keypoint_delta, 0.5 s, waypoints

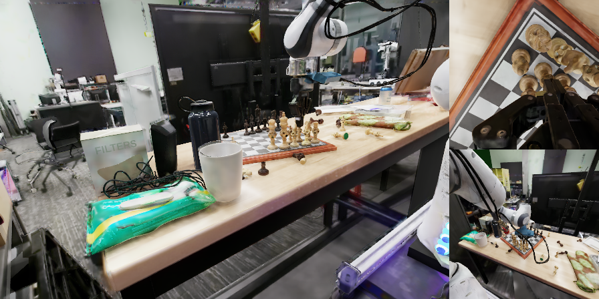R 258 182 780, -2 100 0, -69 -1 -72, 7. Camera 273, -3 31 95, 100 9 0

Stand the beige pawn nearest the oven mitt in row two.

R499500502517501514486500482
